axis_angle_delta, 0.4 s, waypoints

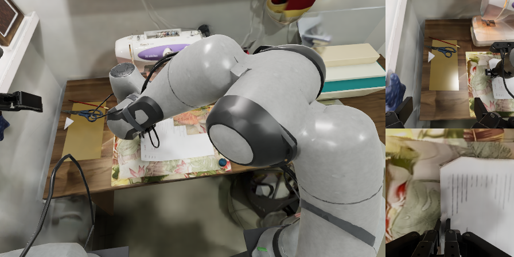R 471 129 44, 1 1 -100, 1 -100 -1, 9. L 352 354 392, 48 -2 -88, -2 -100 1, 88. Camera -18 6 817, 54 -9 -84, -13 -99 3

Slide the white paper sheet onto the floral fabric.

right position: 0.3 1.8 -1.2; rotation: -0.42 0.83 -0.36 1.2; gripper: 0.0
left gripper: 8.8
